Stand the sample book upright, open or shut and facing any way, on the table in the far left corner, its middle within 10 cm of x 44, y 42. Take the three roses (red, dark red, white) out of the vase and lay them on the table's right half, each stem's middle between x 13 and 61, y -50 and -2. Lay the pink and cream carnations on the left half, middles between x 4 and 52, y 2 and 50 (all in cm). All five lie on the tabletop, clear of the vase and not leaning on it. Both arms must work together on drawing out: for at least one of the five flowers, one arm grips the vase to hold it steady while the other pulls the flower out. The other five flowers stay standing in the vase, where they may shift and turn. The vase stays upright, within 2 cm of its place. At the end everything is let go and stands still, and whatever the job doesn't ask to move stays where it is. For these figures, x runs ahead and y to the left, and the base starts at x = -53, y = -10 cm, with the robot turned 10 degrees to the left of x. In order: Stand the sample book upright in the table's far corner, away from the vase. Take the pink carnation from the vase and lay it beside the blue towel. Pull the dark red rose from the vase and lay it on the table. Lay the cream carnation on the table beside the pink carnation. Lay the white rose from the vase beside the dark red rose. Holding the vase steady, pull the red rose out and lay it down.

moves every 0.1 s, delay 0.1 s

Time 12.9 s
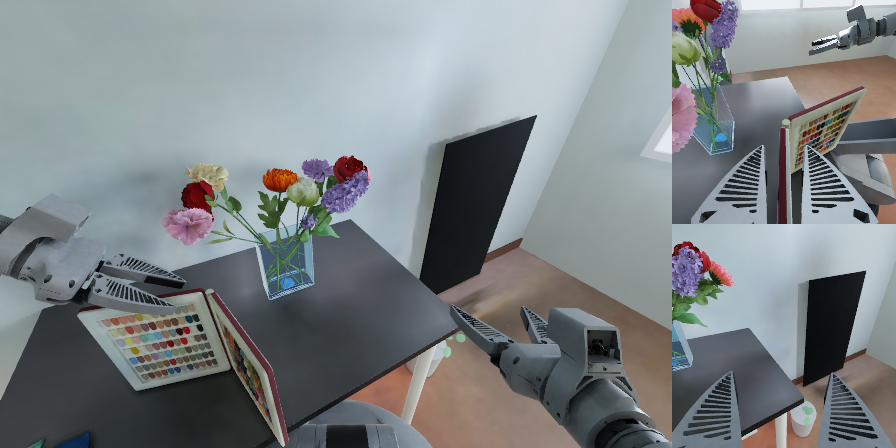C532 R573599335502538593600502497119e549558172 L434589333575564516523498403049e378507237 E500533

L510504512504500500500
L507504508
L508509504
L506507502500501501460
L502503500500501501460
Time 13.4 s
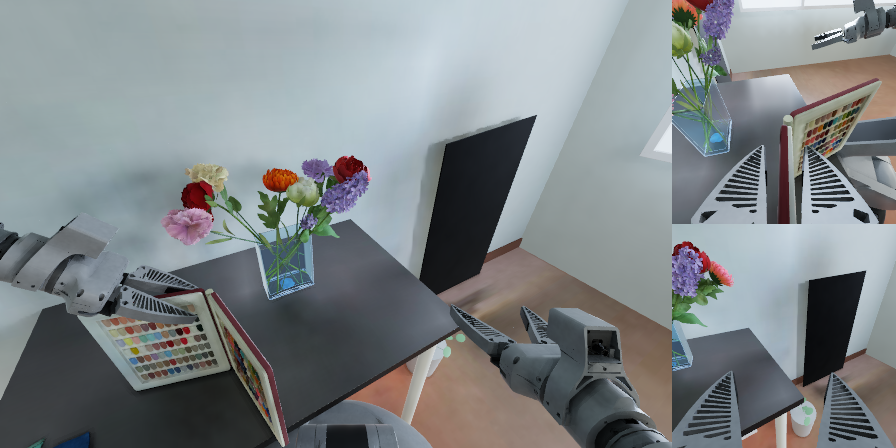C532 R573599335502538593600502498119e549558172 L438594335575564517523499403040e378512239 E500533

L499502500500500501470e500505498
L498502500500500501479e500505497
L498501501501500501479
L498502500500500501479
L498499500
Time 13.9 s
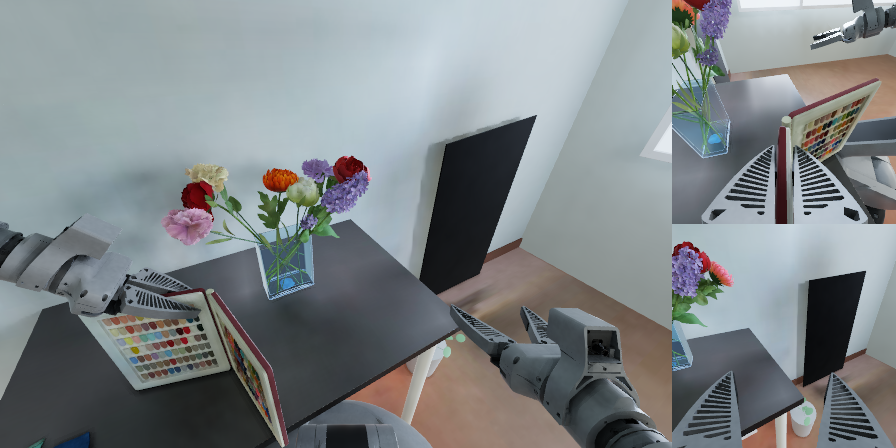C532 R573599335502537593600502498119e549558172 L439594335575564517522499403022e378513239 E500533

L498496500
L499490500
L500485501
L502484501
L502486501
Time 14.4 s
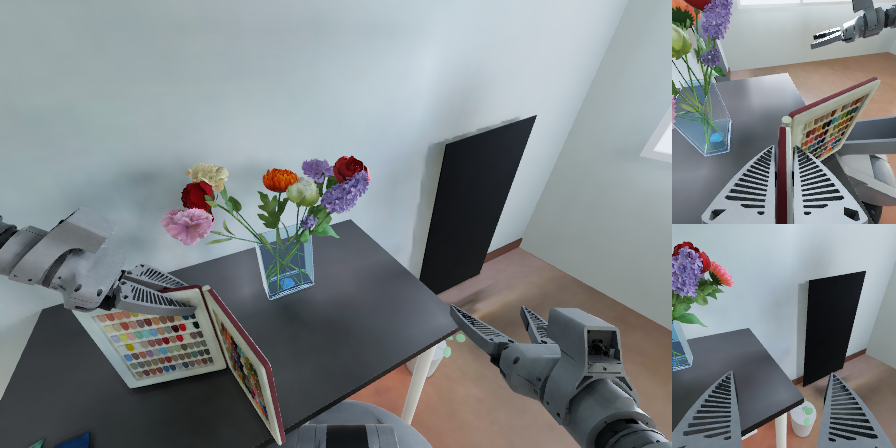C532 R573599335502537593600502498119e549558172 L438592335574565517523499403022e378512238 E500533

L502490501
L502494501
L503495500
L503495500
L502495501
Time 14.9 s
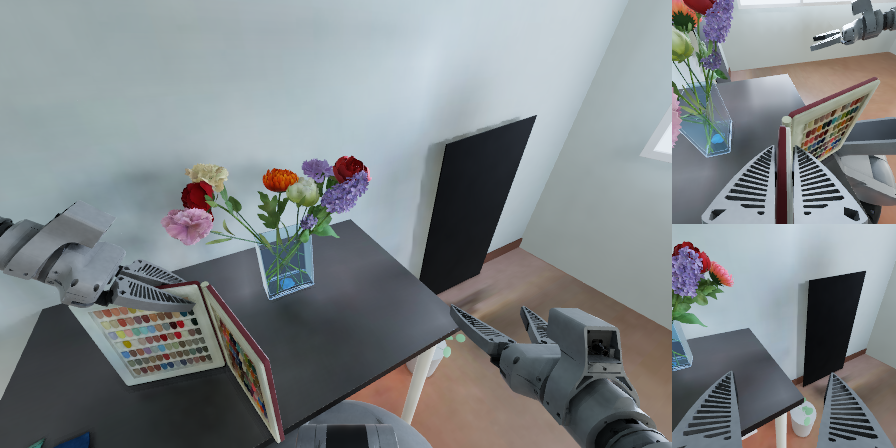C532 R573599335502537593600502498119e549558172 L438590335574565516522499403022e378512237 E500533

L502495501
L502497500
hold
hold
hold
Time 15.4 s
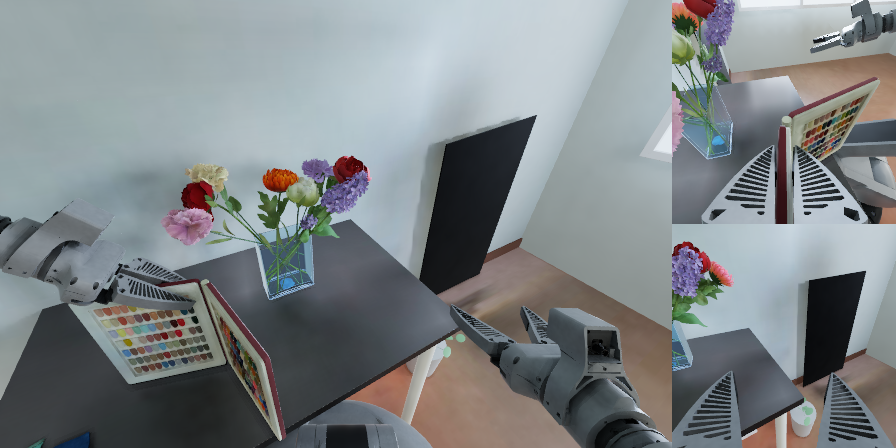C532 R573599335502537593600502498119e549558172 L438589335575565517523499403022e378512237 E500533

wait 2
L497497500500498500490
L493495500500496500490
L482490501501492500490
L474485501501488500490
L468484500500486500490
L465485499500486500490
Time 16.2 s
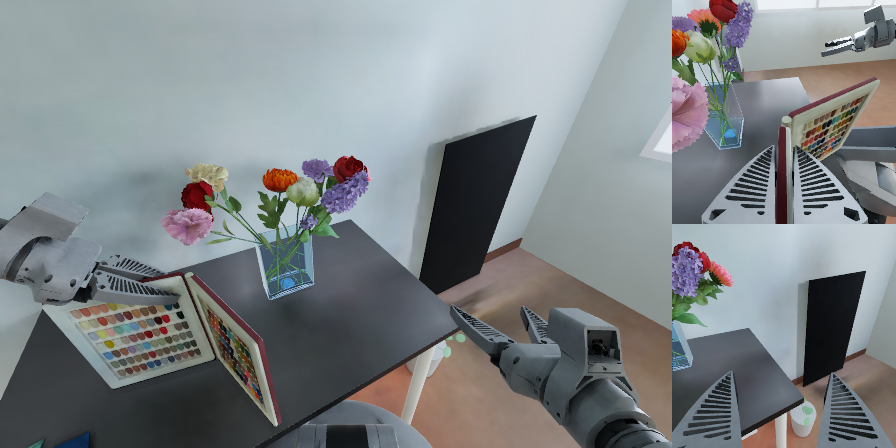C532 R573599335502537593600502498119e549558172 L431584335572564526534500406022e378512229 E500533

L468487499500487500490
L468487499500487500490
L466488499500487500490
L465489499500487500490
L465490499500487500490
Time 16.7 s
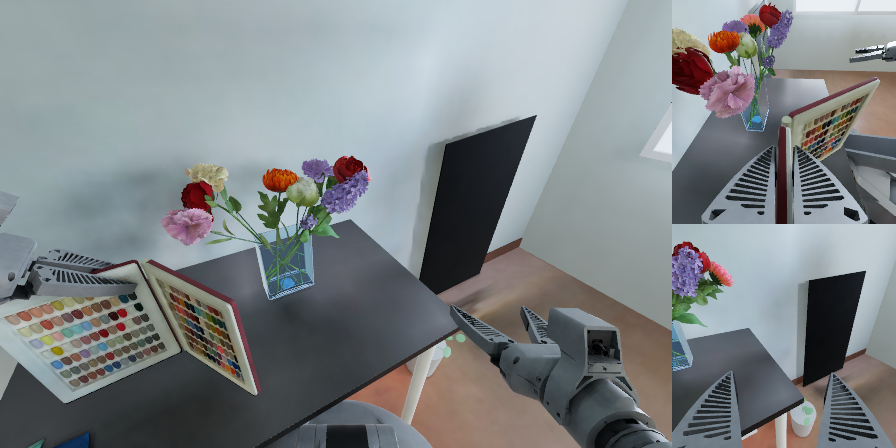C532 R573599335502537593600502498119e549558172 L415577334565564541554499416022e380512216 E500533

L464490499500487500490
L462491499500487500490
L475495499500491500490
L474496500500491501490e504494492
L467494500500490501490e504494492
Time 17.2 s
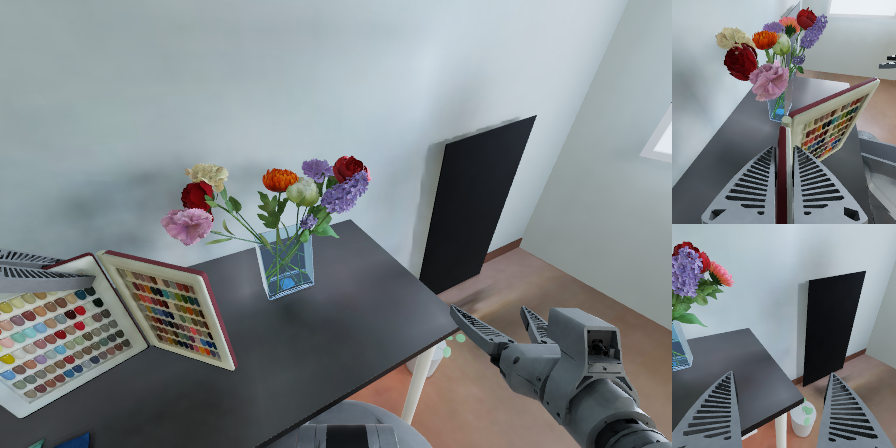C532 R573599335502537593600502498119e549558172 L399573334556564553569499428022e383512208 E500533

L461498498499488500490
L474499499499492500490
L474499501500492500490
L466499502500490500490
L459500502500488500490
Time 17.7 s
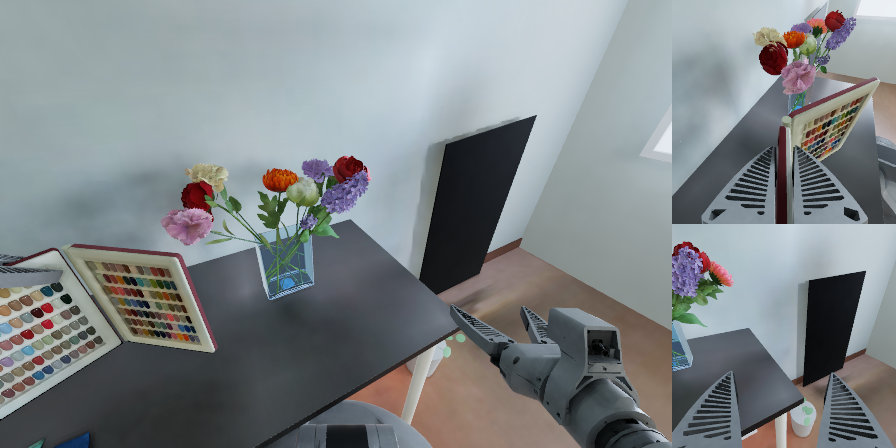C532 R573599335502537593600502498119e549558172 L385572334547564561579499439022e384510206 E500533

L474499501500493500490
L475500503500493501490
L467502505500491501490
L460503507500489500490
L475502505500493500490
